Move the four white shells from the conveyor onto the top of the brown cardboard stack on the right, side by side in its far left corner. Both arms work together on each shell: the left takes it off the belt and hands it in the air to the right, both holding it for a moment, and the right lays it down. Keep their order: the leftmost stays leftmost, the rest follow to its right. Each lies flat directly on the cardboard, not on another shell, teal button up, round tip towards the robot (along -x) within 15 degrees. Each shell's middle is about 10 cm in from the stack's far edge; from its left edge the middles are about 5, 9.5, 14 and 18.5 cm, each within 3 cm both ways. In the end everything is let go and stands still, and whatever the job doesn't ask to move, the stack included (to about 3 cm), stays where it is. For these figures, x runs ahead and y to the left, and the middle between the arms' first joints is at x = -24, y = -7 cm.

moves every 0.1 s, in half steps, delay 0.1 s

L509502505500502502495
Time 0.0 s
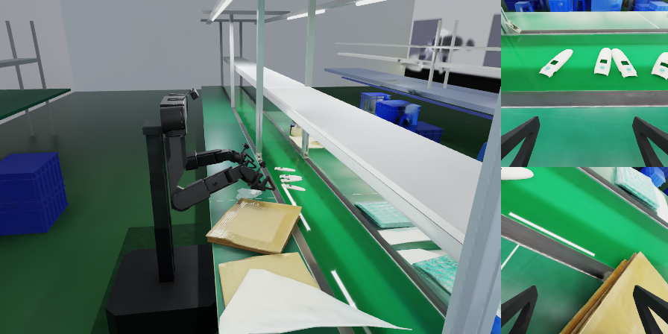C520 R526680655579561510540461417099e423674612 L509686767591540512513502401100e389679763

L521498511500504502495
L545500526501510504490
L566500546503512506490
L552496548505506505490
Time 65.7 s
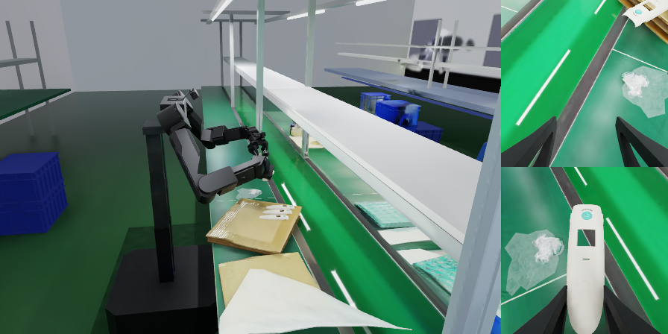C520 R521673668524573564594497467035e453646587 L520666742544570444421501439063e433649806

R498492429503526494500 L489516535496472499500
R493494432501522496500 L486516528496478501500
R494496428499524496500 L485516522498482502500
R497492431501528494500 L491514523498482500500
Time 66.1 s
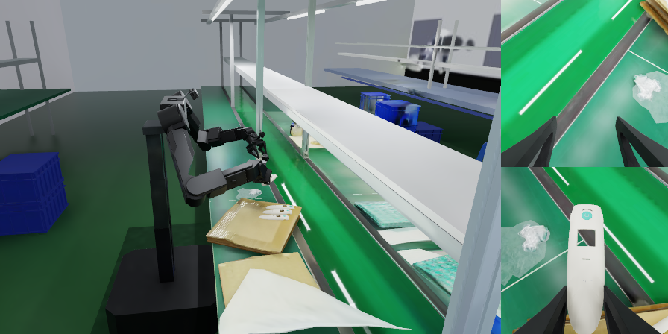C520 R522672656537571560587497450035e443645580 L520667747553569451432500427063e427652807

R493496434501524496500 L488514516498486500500
R493496432501522496500 L486516512498490502500
R496492427501526494500 L489512509498492502500
R495494433499524496500 L493512509500494502500
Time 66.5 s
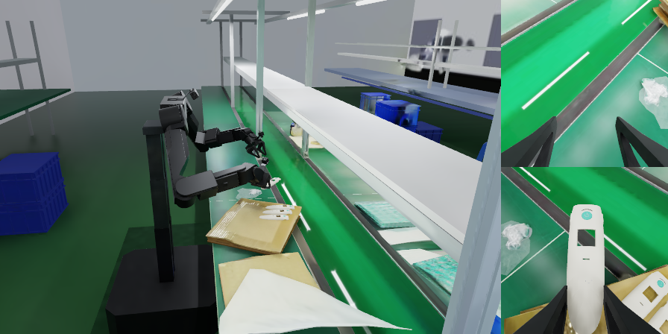C520 R521672643549569554576497435035e433644576 L520667750558567454438500421063e424653806

R495494433499524496500e450496485 L491512505
R497490431501526494500 L492514503
R495494437503524496500 L492514501
R494498439501524496500 L492514503
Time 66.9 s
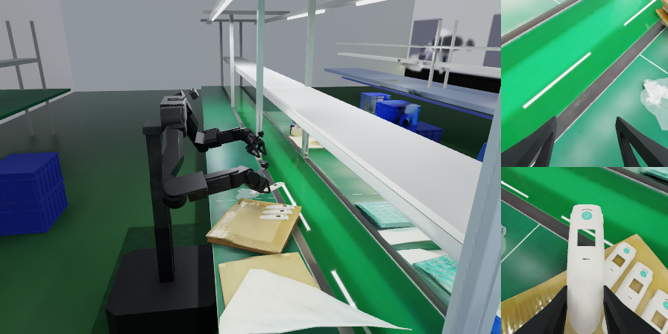C520 R521673630559567545563497422035e423643573 L520667750559567455439500421063e423654806

R498494429501528496500 L492514501
R495496435499524496500 L494510501
R497500437501522496500 L496504499
R497504431501526496500
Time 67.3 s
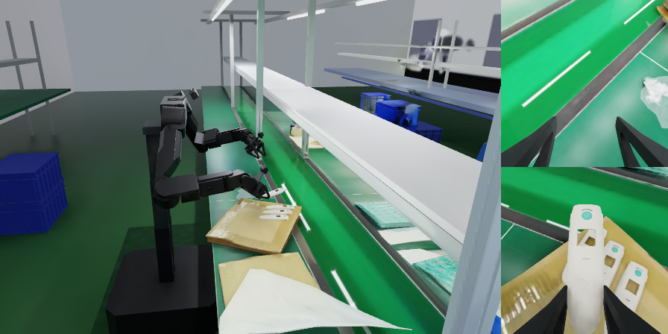C520 R520673619566566536549497413035e416643572 L519669750558568455439499421063e423654806

R497506435500524498500
R495516435500526498500
R497524431503530496500
R495530435504528501500
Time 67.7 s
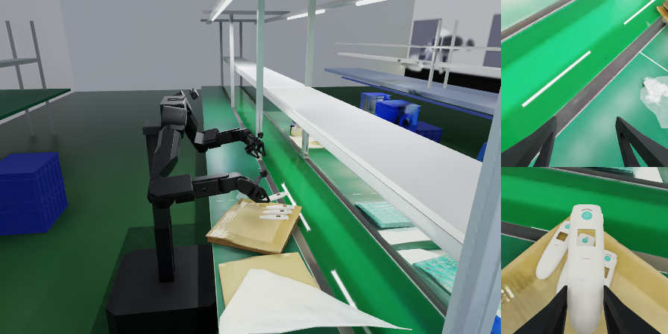C520 R521674605575562522531496405035e410644572 L519669750558568455439499421063e422654806

R494530445504524501500
R498524453502524498500
R495528461502522500500
R496524471502516500500
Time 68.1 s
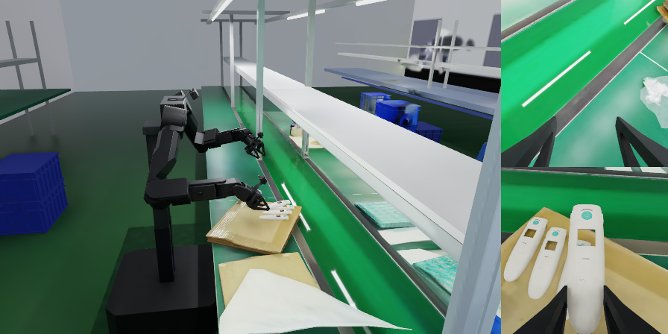C520 R520678597578561512517498401035e407647575 L519669750558568455439499421063e422654806

R495522475502514500500
R497520477502514500500
R496522483502514502500
R496522485500512502500
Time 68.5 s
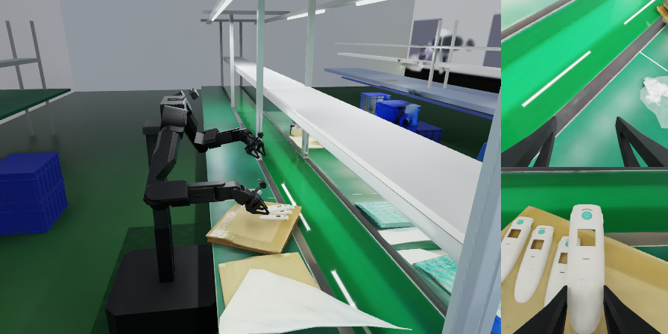C520 R520681594579561506508500400035e405650577 L519669750558568455439499421063e422654806

R498516488500510500500
R499516492502508500500
R499516496502508500500
R499514496500506500500
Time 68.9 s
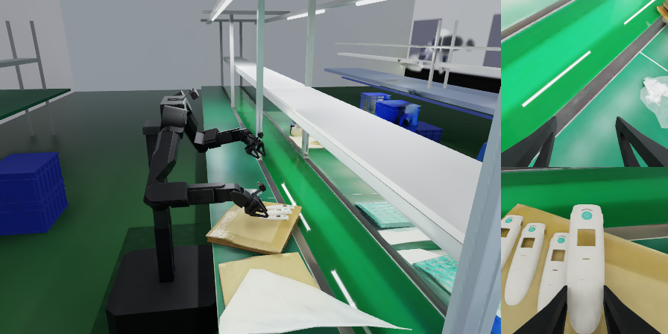C520 R520683593579561502503500400035e405652579 L519669750558568455439499421063e422654806

R500508498
R501504496
R501504494
R501504496
R501504496
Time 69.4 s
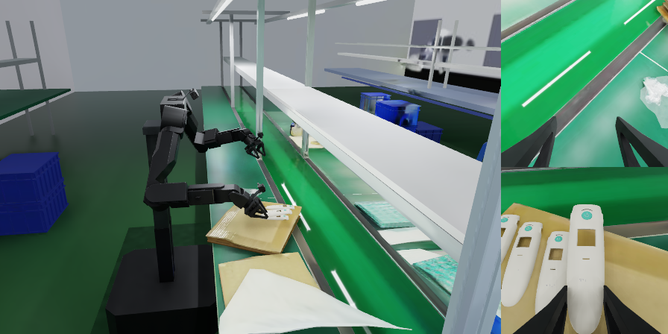C520 R519684592579561501502500400035e404652580 L519669750558568455439499421063e422654806

hold
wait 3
R494508501499500508500
R486518502500498516500
R481520503500498518500
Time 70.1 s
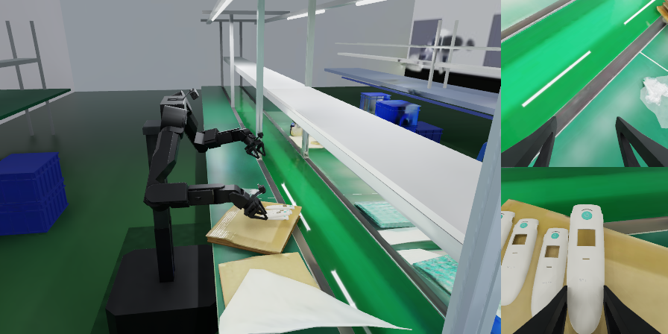C520 R518686592576565500501500400035e404653580 L519669750558568455439499421063e422654806

R482518501500498516500
R486512500498498512500
R488510500498498512500
R488508500499498510500
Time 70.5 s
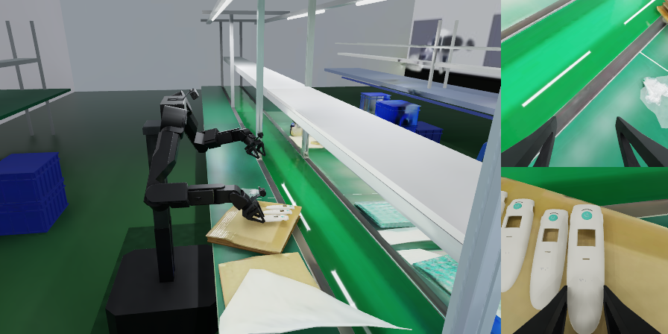C520 R515690592570572500500500400035e405652580 L519669750558568455439499421063e422654806

R488506500499496510500
R486506498499498510500
R488506498499498510500
R492504501499498506500
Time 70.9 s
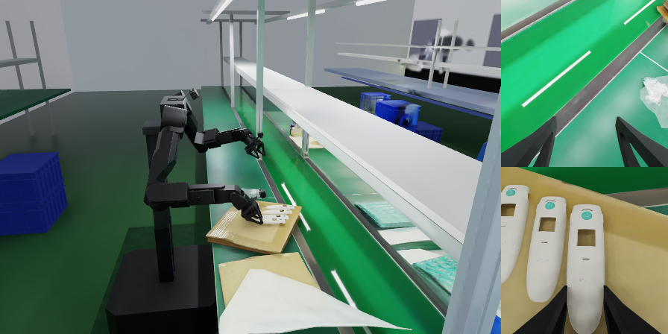C520 R514691592566575500500500400035e405651579 L519669750558568455439499421063e422654806

R496498501
R496498501
R496498501
hold
R496500501
hold
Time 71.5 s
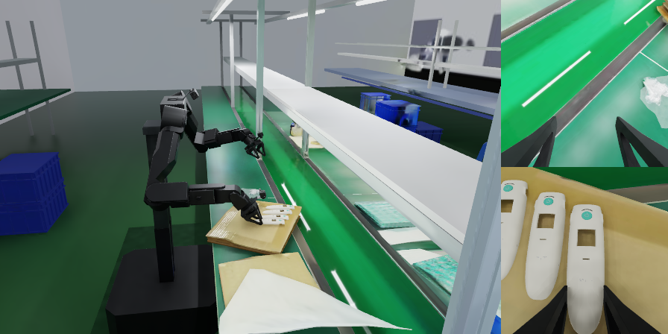C520 R513691592565576500501500400035e405651579 L519669750558568455439499421063e422654806

hold
hold
hold
hold
R500500502500498500514
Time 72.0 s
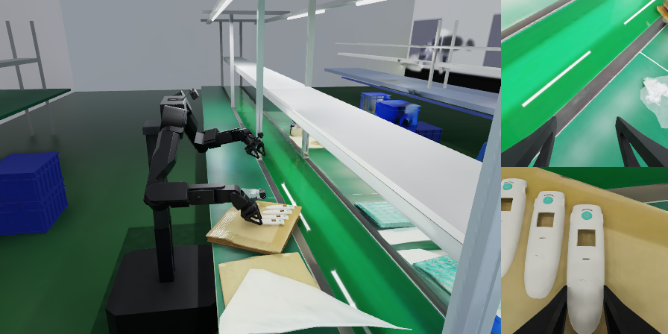C520 R513691592564576500501500400035e405650578 L519669750558568455439499421063e422654806

R500500502500498500511
R500500502500500500508
hold
hold
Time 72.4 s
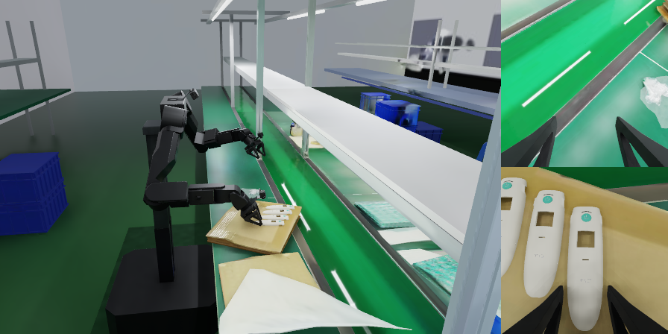C520 R513691592564577500501499400045e405650578 L519669750558568455439499421063e422654806

hold
R512488502501500490500
R524478501501500480500
R535464499500500470500
R538458499501502464500
R515452494501504478500
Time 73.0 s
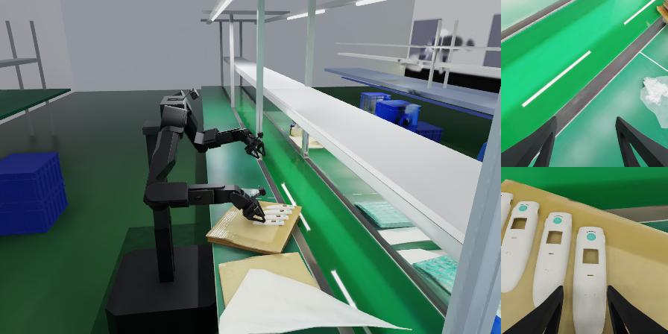C520 R518686593577564502503499400045e404651579 L519669750558568455439499421063e422654806

R491450493501504494500
R471428494501502494540
R456418496501500494540
R463426493497500494540
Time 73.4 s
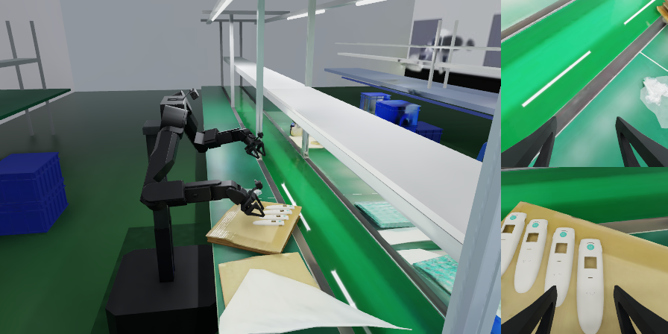C520 R512678593577563502502501400078e400650579 L519669750558568455439499421063e422654806

R479434493497500494522
R493460495499500496511
R499476492
R503488492
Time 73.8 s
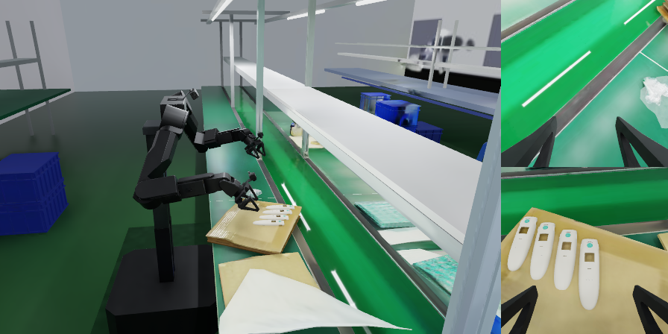C520 R509671594578562502503500400099e395648577 L519669750558568455439499421063e422654806

R503488492
R503488492
R503490492
R503494494
hold
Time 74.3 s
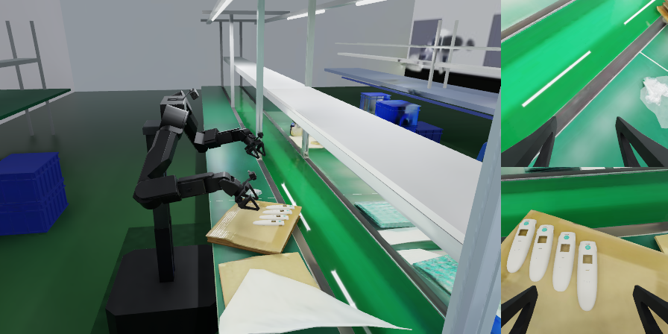C520 R510670593579561501502500400099e395647577 L519669750558568455439499421063e422654806

hold
hold
hold
hold
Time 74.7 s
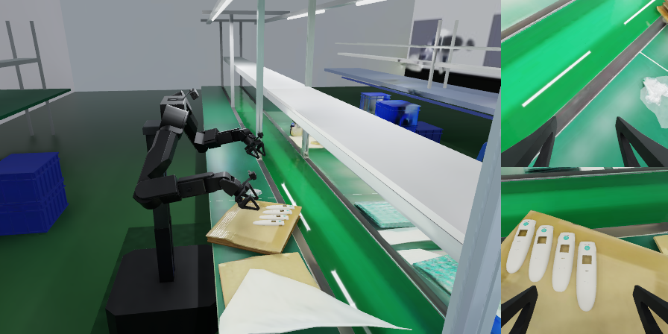C520 R510669593579561501502500400099e395647577 L519669750558568455439499421063e422654806

hold
hold
hold
hold
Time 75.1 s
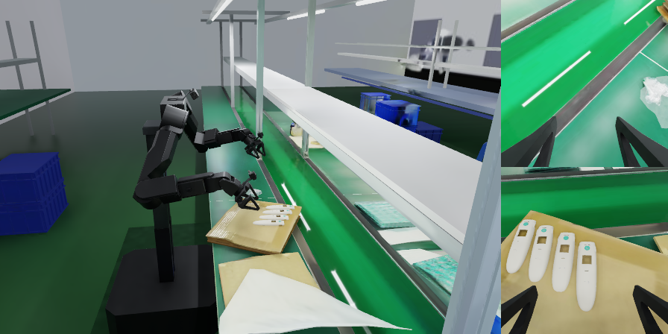C520 R510669592579561501502500400099e395647577 L519669750558568455439499421063e422654806

hold
hold
hold
hold
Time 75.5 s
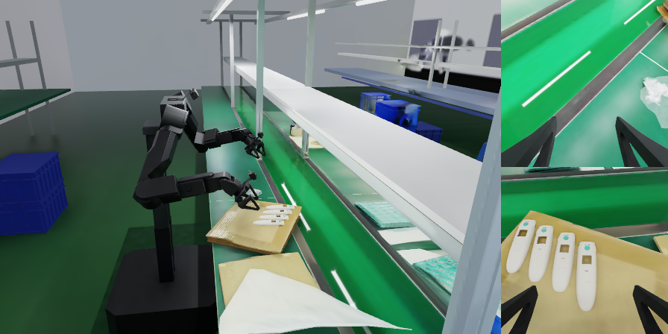C520 R510669592579561501502500400099e395647577 L519669750558568455439499421063e422654806

done
